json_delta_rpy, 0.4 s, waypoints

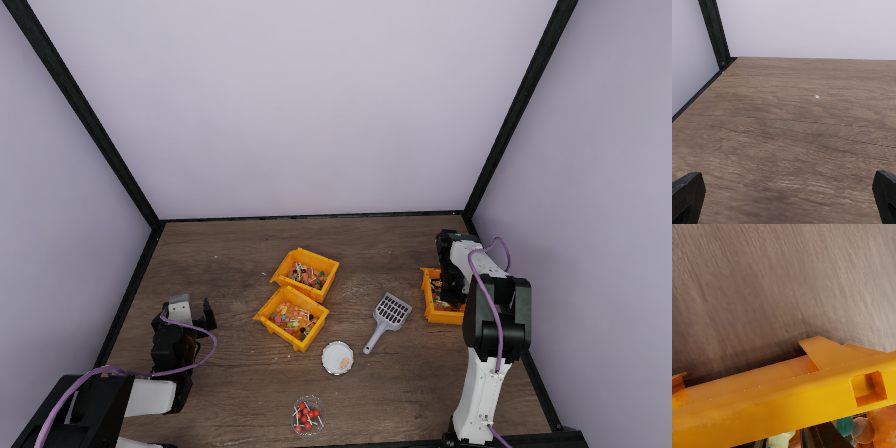R 365 -414 39, -15 -31 -94, -92 38 2, 15. L 361 330 97, 95 20 -23, 20 -98 -5, 87. Camera -55 -30 873, 66 -5 -75, -5 -100 1

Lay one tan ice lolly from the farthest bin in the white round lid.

{"right": {"position": {"x": 1.7, "y": 1.1, "z": -26.1}, "rotation": {"roll": 1.2, "pitch": -0.1, "yaw": -0.5}, "grip": 0.18}, "left": {"position": {"x": 0.0, "y": 0.3, "z": 0.0}}}
